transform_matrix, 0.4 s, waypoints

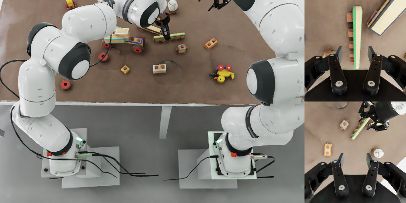R 533 -245 250, 4 34 -94, 64 72 29, 55. L 519 -91 57, 5 -26 -96, 99 15 1, 55. Camera -275 -21 1153, 36 0 -93, 1 -100 0
right matrix: -0.770 0.637 0.040 0.533 0.610 0.716 0.339 -0.245 0.187 0.285 -0.940 0.250; gripper: 0.055
left matrix: -0.147 0.988 0.046 0.519 0.953 0.154 -0.261 -0.091 -0.265 0.006 -0.964 0.057; gripper: 0.055

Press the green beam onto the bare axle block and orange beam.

right matrix: -0.770 0.637 0.042 0.534 0.611 0.716 0.338 -0.245 0.185 0.286 -0.940 0.250; gripper: 0.056
left matrix: -0.149 0.988 0.046 0.518 0.952 0.155 -0.262 -0.095 -0.266 0.005 -0.964 0.038
